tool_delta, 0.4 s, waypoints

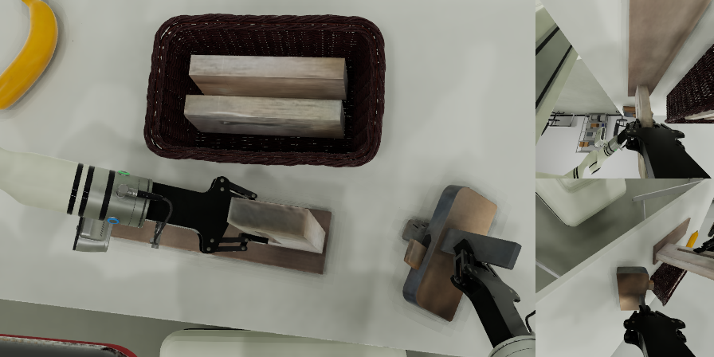R 98 761 71, -22 60 77, -68 -66 31, 9. L -142 739 107, 87 46 -16, 18 -1 98, 28. Camera 850, -17 96 21, 99 17 0

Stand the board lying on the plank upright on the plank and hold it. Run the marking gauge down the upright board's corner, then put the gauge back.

R499499500500499499539 L500500500500500500472
